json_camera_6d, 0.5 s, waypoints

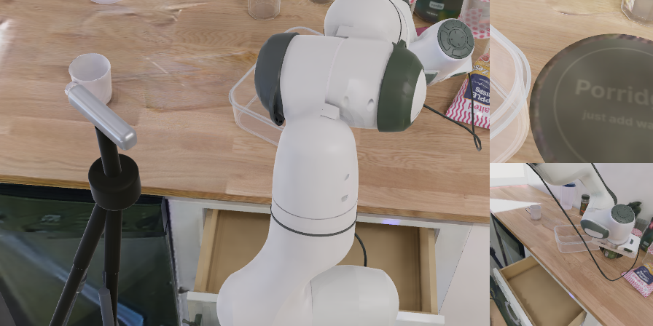R 306 -160 1678, -11 14 98, 98 -17 14, 72. Camera 1235, 0 -63 -78
{"arm": {"position": [0.306, -0.160, 1.678], "rotation": [-0.186, -0.976, 0.115, 0.976, -0.170, 0.138], "gripper": 0.072}}

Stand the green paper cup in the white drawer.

{"arm": {"position": [0.303, -0.170, 1.687], "rotation": [-0.186, -0.976, 0.115, 0.976, -0.170, 0.138], "gripper": 0.082}}
